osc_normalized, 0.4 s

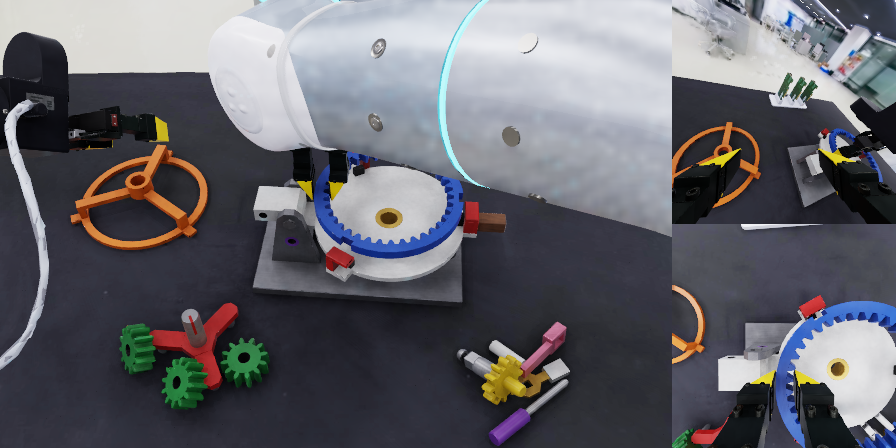R 682 27 121, 0 0 -100, -14 -99 0, 19. L 708 240 193, 55 -53 -65, -36 -85 39, 85. Camera 128 17 686, 66 0 -75, -4 -100 -3

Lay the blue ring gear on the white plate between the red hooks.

[0.004, -0.002, -0.025, 0.000, 0.000, 0.000, 1.00, 0.000, 0.000, 0.000, 0.000, 0.000, 0.000, -1.00]
